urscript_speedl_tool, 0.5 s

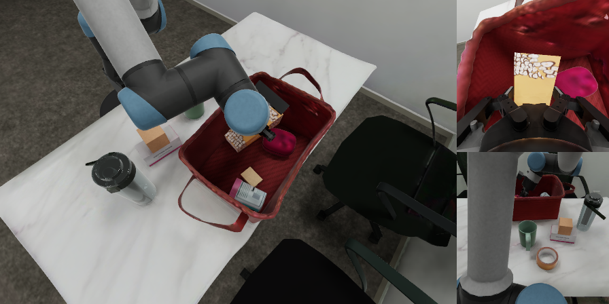R 77 521 364, 17 84 52, 74 24 -63, 85. Camera 603, -1 89 45, 100 1 0

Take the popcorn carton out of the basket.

speedl(in_tool([-0.007, 0.004, 0.000, -0.06, 0.15, -0.03]), a=5)
rq_move(0)
